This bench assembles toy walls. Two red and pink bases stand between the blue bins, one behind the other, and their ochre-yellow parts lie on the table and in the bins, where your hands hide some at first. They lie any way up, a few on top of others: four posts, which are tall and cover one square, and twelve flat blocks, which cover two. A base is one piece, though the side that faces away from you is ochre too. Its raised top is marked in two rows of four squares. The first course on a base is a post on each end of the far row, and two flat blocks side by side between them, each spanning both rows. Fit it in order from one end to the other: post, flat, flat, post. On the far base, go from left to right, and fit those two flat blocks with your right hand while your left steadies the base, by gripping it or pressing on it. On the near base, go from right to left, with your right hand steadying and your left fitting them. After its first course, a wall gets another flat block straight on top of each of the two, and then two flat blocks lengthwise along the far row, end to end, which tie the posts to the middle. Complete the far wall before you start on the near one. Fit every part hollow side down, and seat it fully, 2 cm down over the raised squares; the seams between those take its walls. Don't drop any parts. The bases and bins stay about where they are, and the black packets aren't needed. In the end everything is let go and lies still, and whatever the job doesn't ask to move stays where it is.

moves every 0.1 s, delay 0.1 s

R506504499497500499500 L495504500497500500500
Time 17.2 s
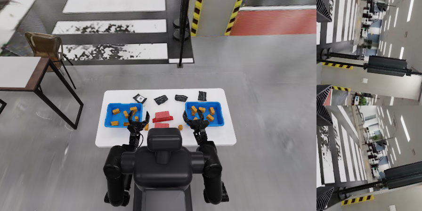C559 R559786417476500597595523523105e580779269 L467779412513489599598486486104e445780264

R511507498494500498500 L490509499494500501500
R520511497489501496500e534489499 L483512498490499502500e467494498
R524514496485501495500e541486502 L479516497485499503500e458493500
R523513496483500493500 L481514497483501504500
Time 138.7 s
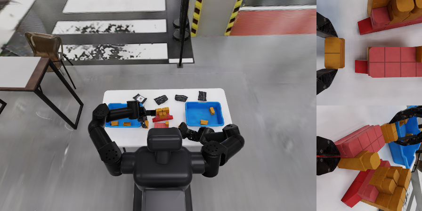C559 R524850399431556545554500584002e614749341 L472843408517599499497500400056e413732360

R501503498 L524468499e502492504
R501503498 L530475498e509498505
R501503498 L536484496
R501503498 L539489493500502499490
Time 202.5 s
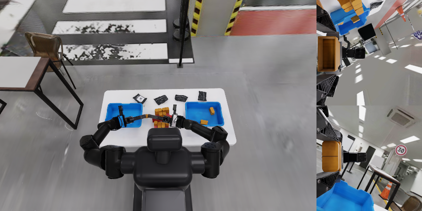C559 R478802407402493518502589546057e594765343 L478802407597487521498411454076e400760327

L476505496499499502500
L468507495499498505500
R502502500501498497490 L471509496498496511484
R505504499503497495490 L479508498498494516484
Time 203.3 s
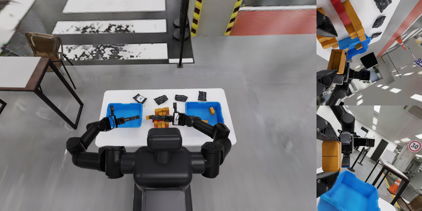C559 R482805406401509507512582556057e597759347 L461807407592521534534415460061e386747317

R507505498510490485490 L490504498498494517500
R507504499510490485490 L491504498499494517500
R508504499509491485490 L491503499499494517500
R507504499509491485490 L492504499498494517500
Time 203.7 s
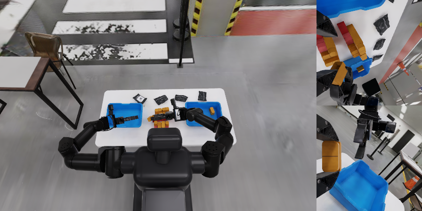C559 R485808405404527498519572567057e599752352 L456809407581541541555424466061e381739313

R507504498510491485490 L492503500498494517500
R506504499510490485490 L492503499499494517500
R506504498509490485490 L491503500499494517500
R505504499510491485490e495486511 L492503501498494516500
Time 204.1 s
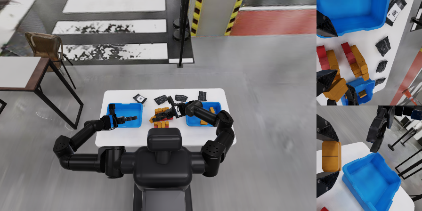C559 R489811405413548491524557579057e599745357 L451811408563561547576440475061e379732310

R505503498510490486490e494487510 L492503501498494516500
R504502498509490486490 L491502502499494517500
R505502499510491485490 L490502502499494517500
R505504497510490485490 L492502502499494516500
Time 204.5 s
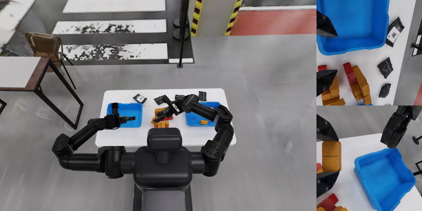C559 R492813405429569489523538590057e596738362 L446814408538578550592464487061e379732312

R506505497509490485490 L491503502499494516500e506516507
R506505498509490485490 L490504502499494517500e508520509
R507505498510490485490 L488505502498494516500
R507505498510490485490 L488505502498494515500
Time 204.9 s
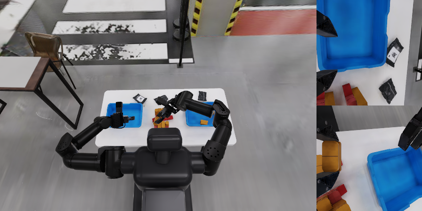C559 R495816404447584491517521596057e591732367 L440816409512585551599488496061e381738315

R507506498509491485490 L490504503499495511500
R508507498509491485490 L493505502499497507500
R508507498509491487490 L494503501499499504500
R506507498507493489490 L498502500
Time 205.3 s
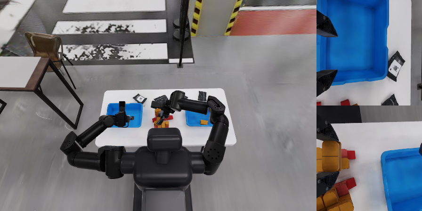C559 R499819403466594497507506600057e585727370 L437817410500587550600499501061e384742318

R505506498505495491490
R503503499503497495490
R502504500502498498490
R502506501
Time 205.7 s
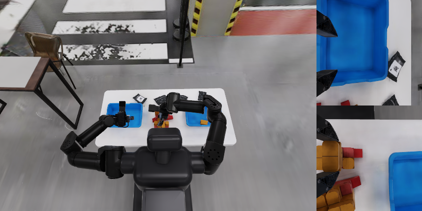C559 R500821403473596500503501600057e582726371 L437817410500587550600499501061e384742318

R501508500
R500506499
R500504499
hold
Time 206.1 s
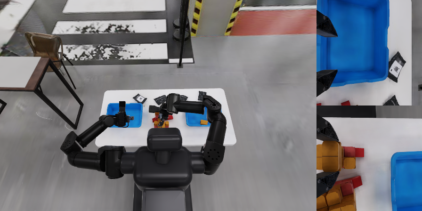C559 R501823403473596500503500600057e581727371 L437817410500587550600500501061e384742318

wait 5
R500501500500500496490
R499503500500500493490
R498502500500500492490
R500503500500500491490
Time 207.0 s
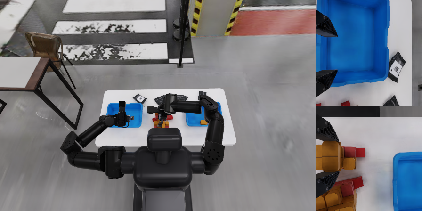C559 R500824403481598501502500600057e576726372 L437817410500587550600500501061e384742318

R500504500500500495490
R500506500
R502507501
R502507500
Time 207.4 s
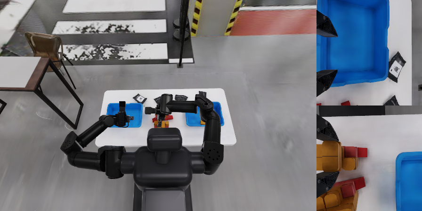C559 R500826403485599501502500600057e571726373 L437817410500587550600500501061e384742318

R501506500
R500507500
R500507500
R500506499
